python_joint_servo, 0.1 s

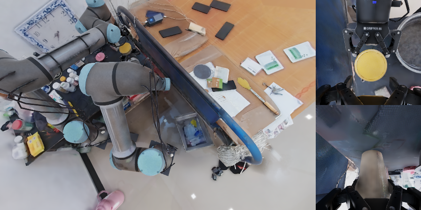R joints 104 -46 117 -221 -61 -15, 592 202 81, 62 66 -42, -74 68 -1, 73. L joints 78 -70 95 -115 -90 -59, 615 227 137, 0 0 -100, -73 68 0, 88. Camera 137 -345 909, 18 25 -95, 32 -93 -19
right.servo_j([1.814, -0.803, 2.035, -3.865, -1.056, -0.269])
right.gripper.move(0.073)
left.servo_j([1.363, -1.216, 1.659, -2.010, -1.571, -1.026])
left.gripper.move(0.088)

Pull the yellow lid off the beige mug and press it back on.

right.gripper.move(0.034)
left.servo_j([1.357, -1.211, 1.683, -2.039, -1.571, -1.031])
